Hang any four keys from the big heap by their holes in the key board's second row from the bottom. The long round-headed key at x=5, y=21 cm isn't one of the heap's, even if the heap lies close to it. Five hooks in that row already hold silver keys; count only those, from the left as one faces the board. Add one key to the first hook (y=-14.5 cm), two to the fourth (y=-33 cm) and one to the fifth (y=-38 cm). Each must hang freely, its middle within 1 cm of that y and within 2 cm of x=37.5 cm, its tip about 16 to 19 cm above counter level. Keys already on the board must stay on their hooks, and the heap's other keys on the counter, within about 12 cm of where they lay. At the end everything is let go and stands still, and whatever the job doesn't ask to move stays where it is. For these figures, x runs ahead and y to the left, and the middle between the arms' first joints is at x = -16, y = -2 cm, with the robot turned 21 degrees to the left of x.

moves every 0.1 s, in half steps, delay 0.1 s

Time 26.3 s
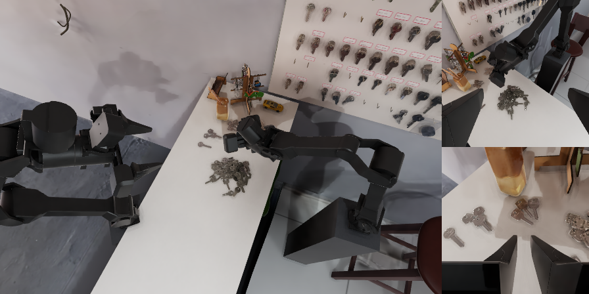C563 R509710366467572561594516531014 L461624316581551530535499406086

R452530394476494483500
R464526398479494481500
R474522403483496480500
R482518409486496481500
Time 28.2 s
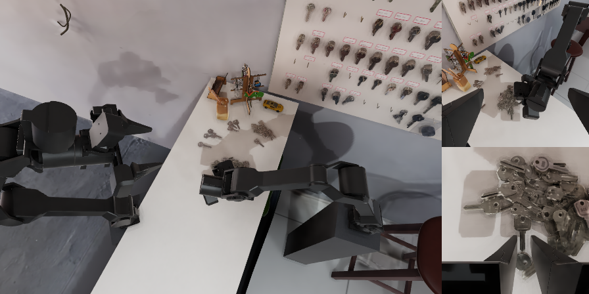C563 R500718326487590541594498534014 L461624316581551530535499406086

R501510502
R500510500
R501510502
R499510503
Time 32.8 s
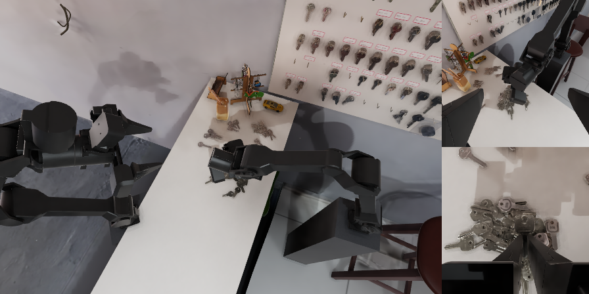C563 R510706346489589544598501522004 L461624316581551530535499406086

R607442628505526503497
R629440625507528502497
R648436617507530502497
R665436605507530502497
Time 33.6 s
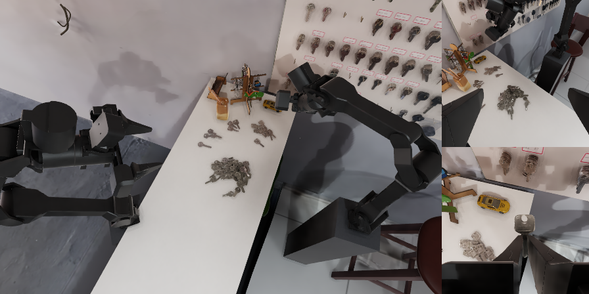C563 R572681387508583555598504481004 L461624316581551530535499406086

R680448506509530495497
R667452490508530493497
R650458476508528493497
R634464466508526493497
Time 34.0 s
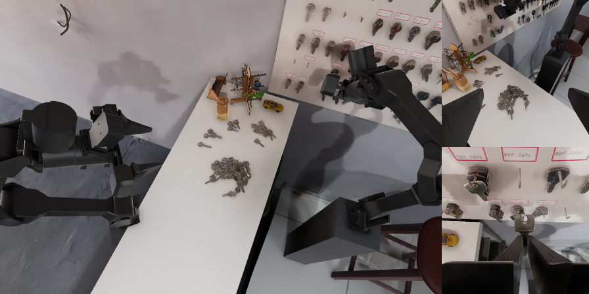C563 R606671386522579557592502461004 L461624316581551530535499406086

R616470461506522494497
R595474462505518494497
R573480465503516495497
R552486471503512497497
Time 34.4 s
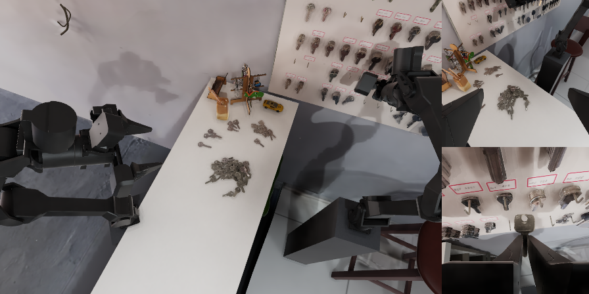C563 R626665378533576556586500449004 L461624316581551530535499406086

R528492483501506497497
R512498492
hold
hold
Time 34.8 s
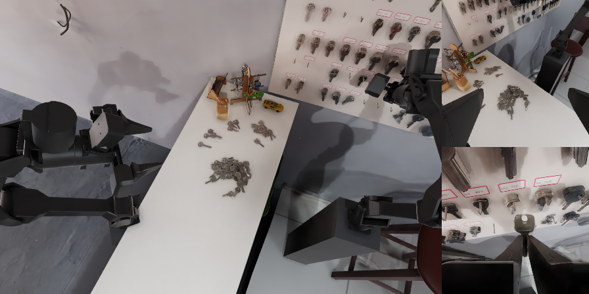C563 R629664376535575555584500446004 L461624316581551530535499406086

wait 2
R499500504
R500502508
R500504508
R500506508
R500504508
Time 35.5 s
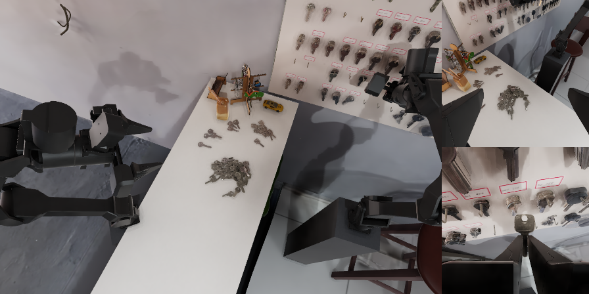C563 R630664378535575555584500446004 L461624316581551530535499406086

R500504508499498498497
R501504510
R502504508
R500506508
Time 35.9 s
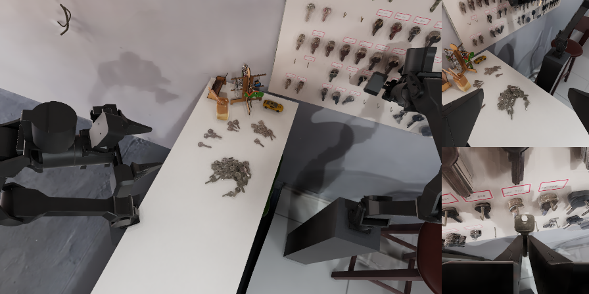C563 R630665379536575556585499447004 L461624316581551530535499406086

R500504508
R500504508498498501497
R500504508
R500504506
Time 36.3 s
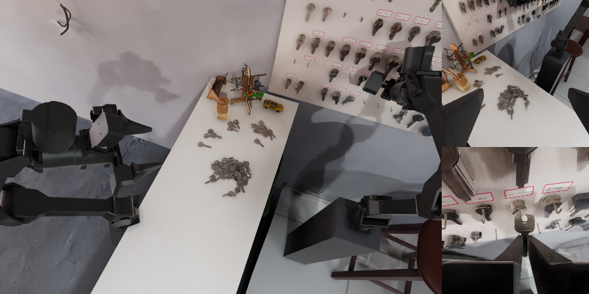C563 R630666381535576555585499448004 L461624316581551530535499406086

R499508504
R501508504
R502510506
R501510504
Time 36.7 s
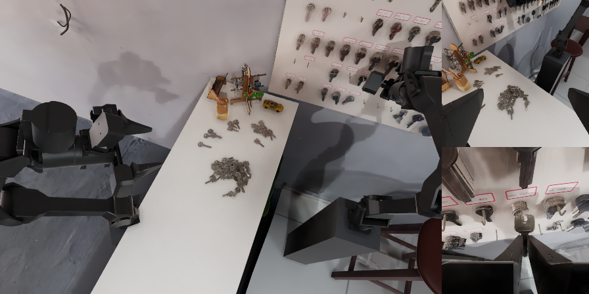C563 R630667382535576555585499448004 L461624316581551530535499406086

R499508503
hold
hold
hold
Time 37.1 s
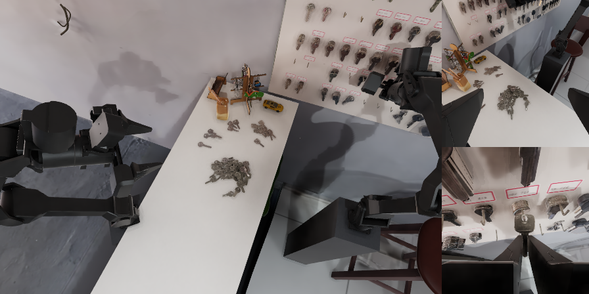C563 R630668382535576555585499448004 L461624316581551530535499406086

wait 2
R500504500504502499497
R501506502508504498497
R500506500513500494497
R500504500517498493497
R502506499518496490497
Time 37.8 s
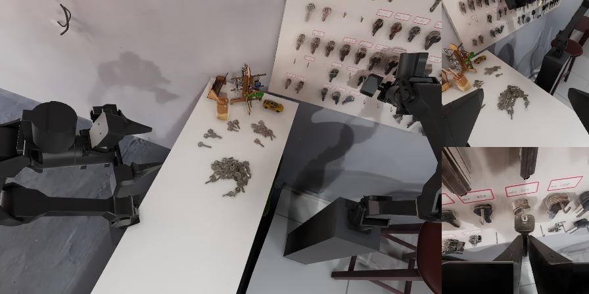C563 R630670382538570561585500447004 L461624316581551530535499406086

R503504501514498491497
R503504501516498491497
R503504501520498490497
R501506502519496488497
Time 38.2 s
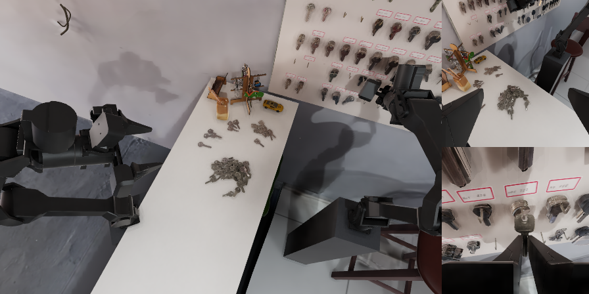C563 R631671382541558570586500449004 L461624316581551530535499406086

R500504500514496491497
R502504499516498491497
R503504501522496489497
R503506503523496486497
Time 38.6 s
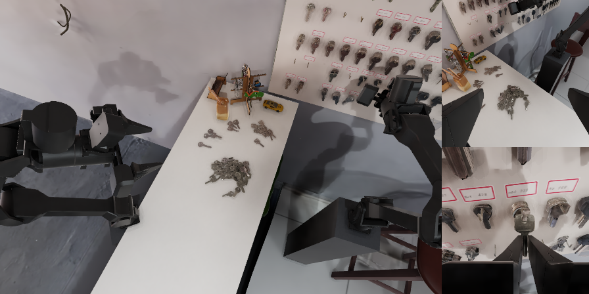C563 R631672383543547577587500451004 L461624316581551530535499406086

R503506503523496486497
R503504503525496486497
R503504501520498490497
R501504504520498490497
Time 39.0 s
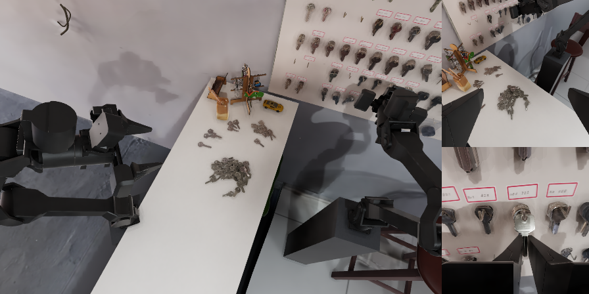C563 R631673383544530584589499454004 L461624316581551530535499406086

R502504506522496489497
R503504503520496490497
R503502503518496490497
R502504506518496490497
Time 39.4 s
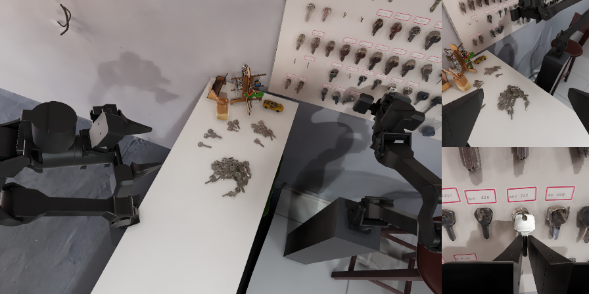C563 R632674384544516588590500456004 L461624316581551530535499406086

R504504507520498490497
R504502505517498493497
R504500505517498493497
R502502506518496492497
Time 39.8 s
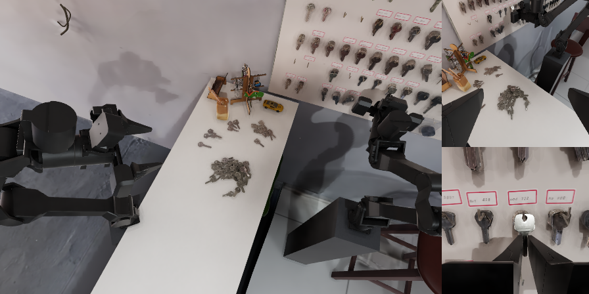C563 R633674386543502590590500457004 L461624316581551530535499406086

R504502505520496490497
R504502505517498493497
R501500504509498495497
hold
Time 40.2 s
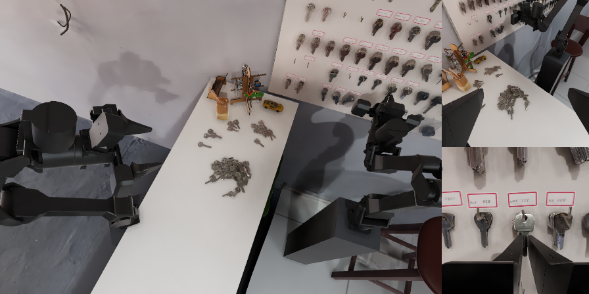C563 R633674387541489591591500459004 L461624316581551530535499406086

hold
hold
hold
R500500500500500500514
R500500500500500500514
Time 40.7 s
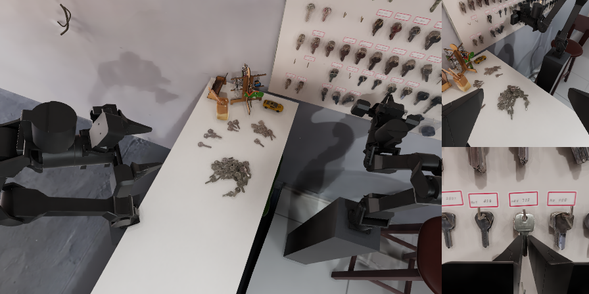C563 R633675387540490591591500459005 L461624316581551530535499406086

R500502500500500500512
hold
hold
hold
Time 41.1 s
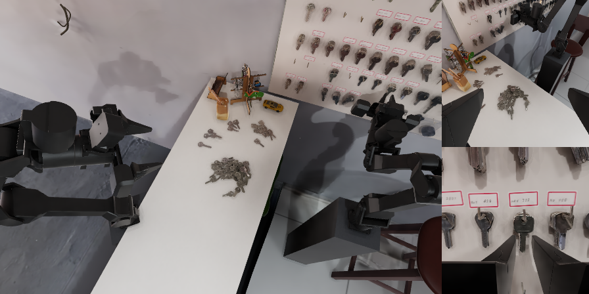C563 R633675387540489591591500459016 L461624316581551530535499406086

hold
R498496494
R494496487
R481468454
R468440424
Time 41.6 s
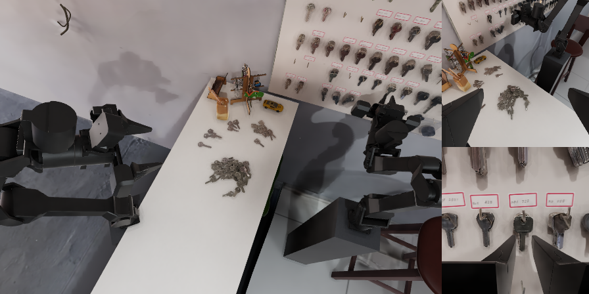C563 R632671383540488591591500460016 L461624316581551530535499406086

R479460448
R495490483
hold
hold
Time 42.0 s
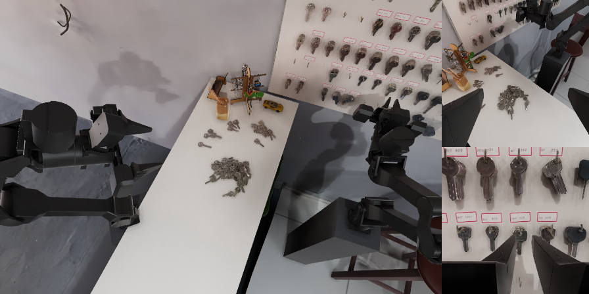C563 R629666376541489591591499459016 L461624316581551530535499406086

hold
R497500503
R490502509497498505500
R481506521495492510500
R472510530493488513500
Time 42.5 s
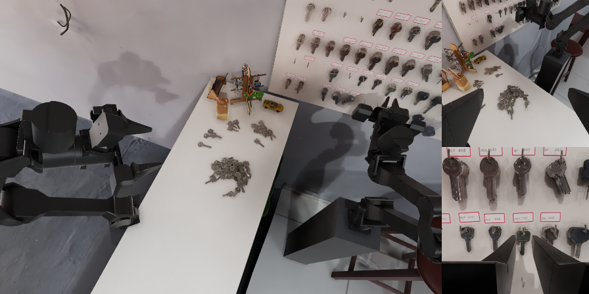C563 R627667378539492592592501461016 L461624316581551530535499406086

R460512540491486518500
R445514547488482521500
R436520550484480524500
R424526551481480527500
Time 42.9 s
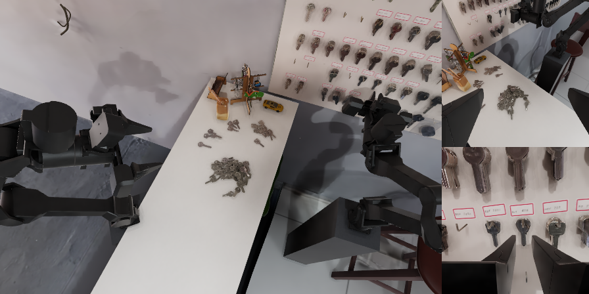C563 R617671387528505596595511471016 L461624316581551530535499406086

R411528551478478530500
R400532548476478531500
R389538541472478530500
R376540533468480531500
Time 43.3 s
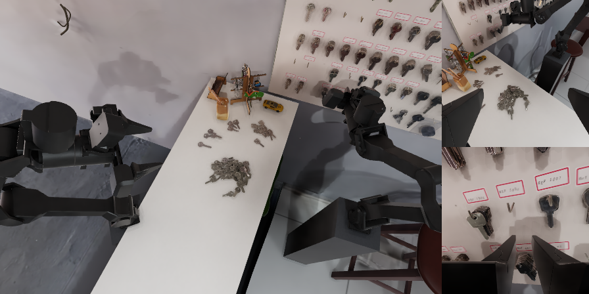C563 R597677396511525596595527482016 L461624316581551530535499406086

R368544521465482530500
R362546508462484527500
R358548494459486523500
R357550480459488521500
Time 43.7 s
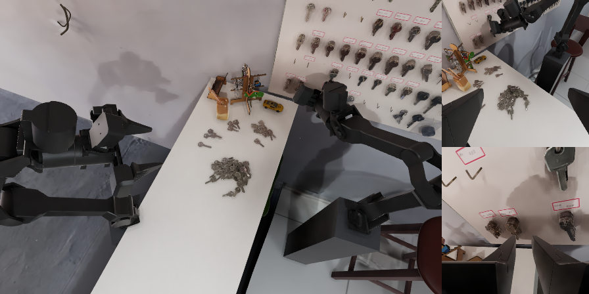C563 R569687398493550586590540483016 L461624316581551530535499406086

R358552463457492518500
R362550449458494513500
R366550433459496509500
R377550421459500504500
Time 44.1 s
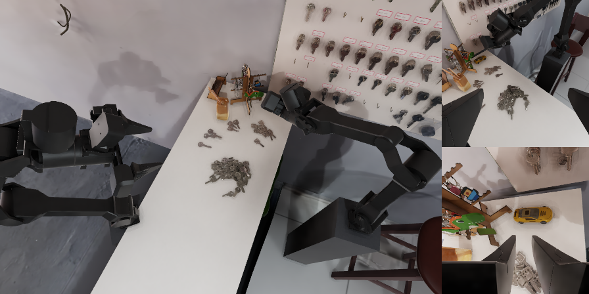C563 R541698388484572568587543475016 L461624316581551530535499406086

R386548410460502500500
R395544401463504495500
R410540394468506491500
R423538388471506488500
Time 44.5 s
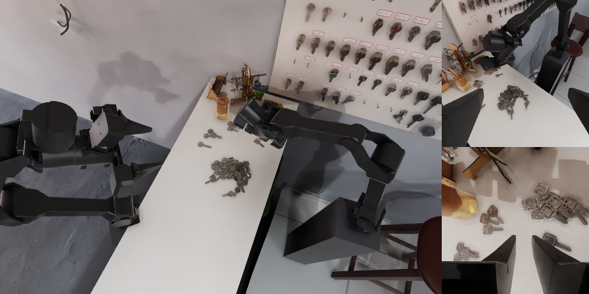C563 R520707368488587547587532462016 L461624316581551530535499406086

R435534388477508486500
R448530388480508483500
R459526391484508482500
R470522398488508481500
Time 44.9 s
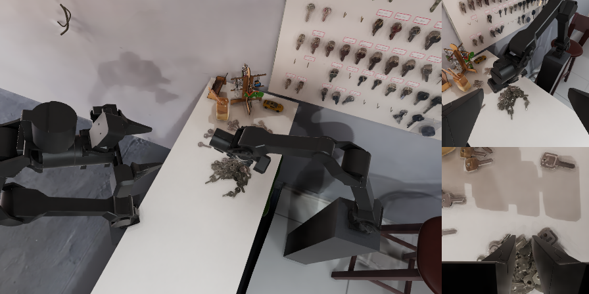C563 R509713346501594535587516454016 L461624316581551530535499406086

R476518405491508484500
R485516412493508483500
R492512421497508484500
R495508432500506485500
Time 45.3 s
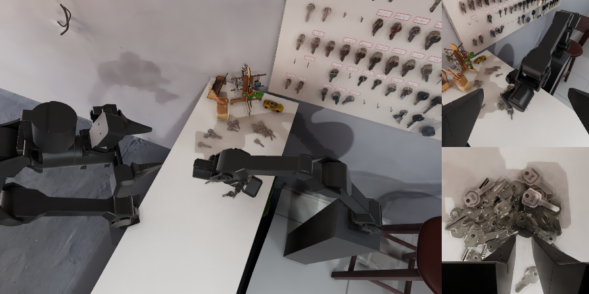C563 R505716328514594530586503449016 L461624316581551530535499406086

R499506444501506489500
R499506458501504491500
R501504470500504494500
R498502482
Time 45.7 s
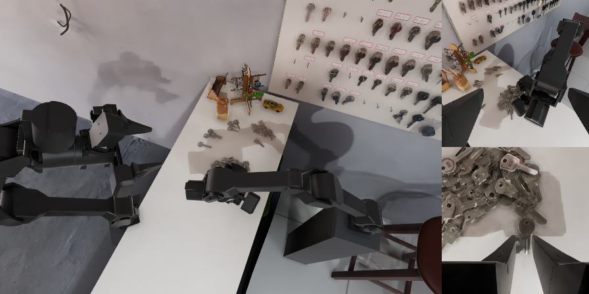C563 R505717318521593531585498447016 L461624316581551530535499406086

R502500493
hold
hold
hold
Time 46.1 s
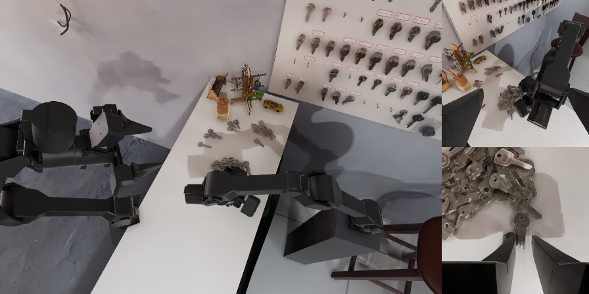C563 R505717318522593530584498446016 L461624316581551530535499406086

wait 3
R501504502502500499500
R500508500504498501500
R500510500507500502500
R498510501507500502500
R498508501
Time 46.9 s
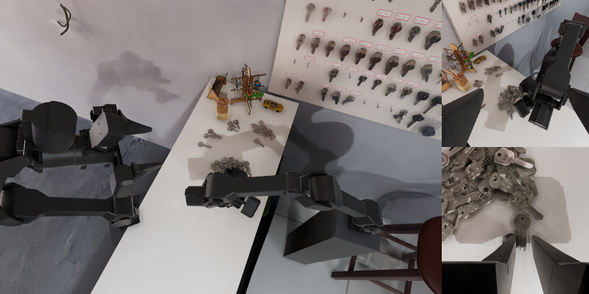C563 R505719318521592534584501446016 L461624316581551530535499406086

R500508500504500501500
R498508501505500503500
R499510503507498502500
R500508500505500503500
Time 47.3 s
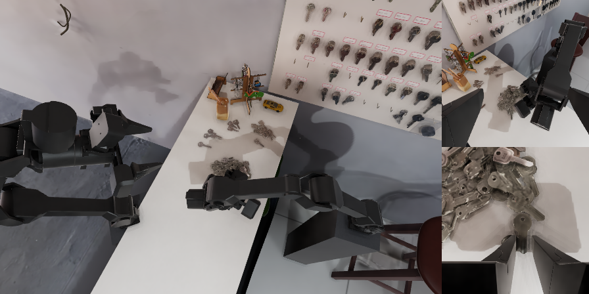C563 R505721318520591537585503447016 L461624316581551530535499406086

R500506500
R500504500
R498504501
R500506500
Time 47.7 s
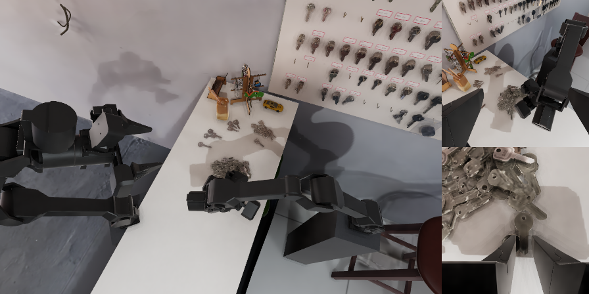C563 R506722318520590538584504447016 L461624316581551530535499406086

R500506500
R501506502
R500500500
hold
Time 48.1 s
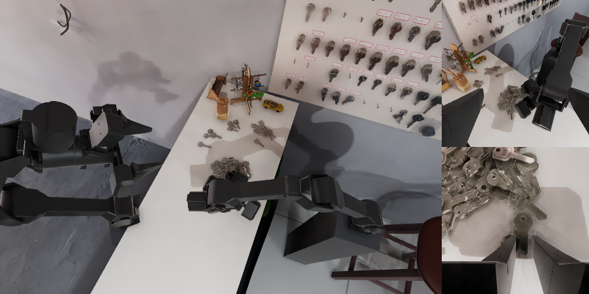C563 R505722318519590538584504447016 L461624316581551530535499406086

hold
hold
R500502500500500500484
R500502500500500500484
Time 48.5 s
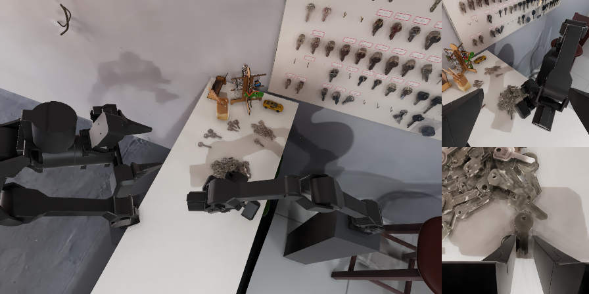C563 R505722318519590538584505447007 L461624316581551530535499406086

R500502500500500500493
R502502499500500500494
R502502499500500500494
R500498500
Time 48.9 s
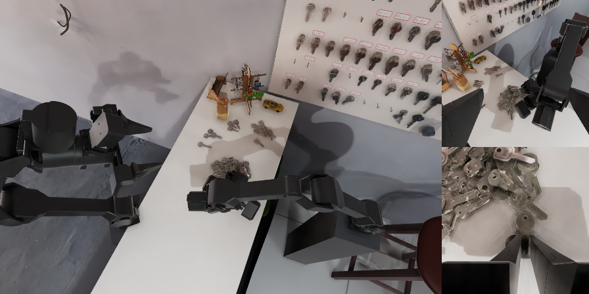C563 R505722318519590538584505447007 L461624316581551530535499406086

R500492500
R500484500
R498476501
R498466501
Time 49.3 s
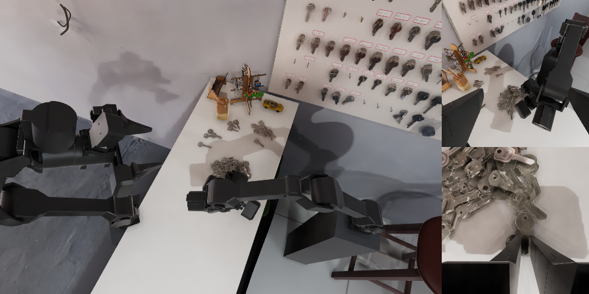C563 R505720318519590538584504447007 L461624316581551530535499406086

R498460501
R498472501
R498488501
hold
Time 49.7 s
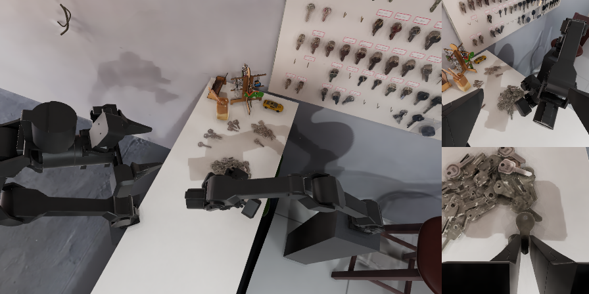C563 R505715318520590538584504447007 L461624316581551530535499406086

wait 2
R499496504
R504490520
R513484542498500501494
R522474564496500501494
R530468581495500504494
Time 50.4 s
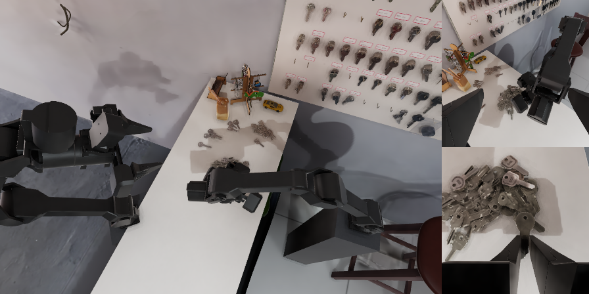C563 R507712325519591537584504446007 L461624316581551530535499406086

R540462594
R553456607497500505494
R570450614
R586448620500500506494
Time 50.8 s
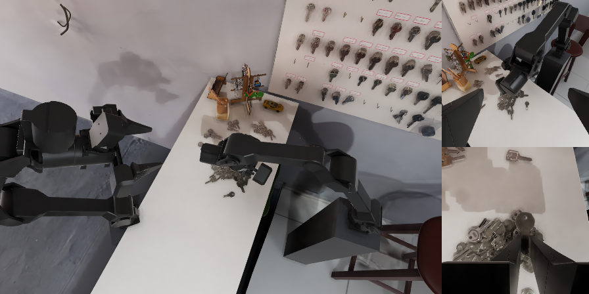C563 R518703346516593534584505446007 L461624316581551530535499406086

R600444619502498506494
R616444615504498505494
R632444607507498502494
R645444595508498500494
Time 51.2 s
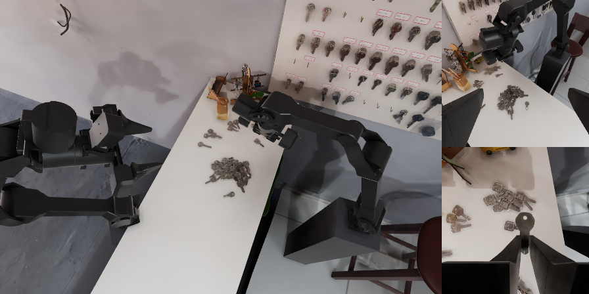C563 R540692370512592536584509447007 L461624316581551530535499406086

R654444582510500499494
R661444565511500496494
R664448547512500492494
R660450529513500489494
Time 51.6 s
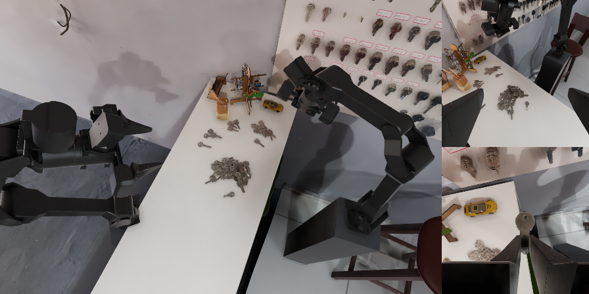C563 R573681384514589542584512447007 L461624316581551530535499406086

R657454513515500489494
R649458501515500487494
R639462488512502484494
R626466479509504482494
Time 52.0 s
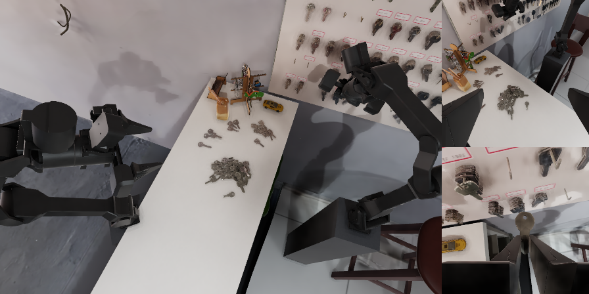C563 R603672385522583551585509448007 L461624316581551530535499406086

R611470471507502483494
R595474470507502483494
R578478469506502486494
R561484473505502488494
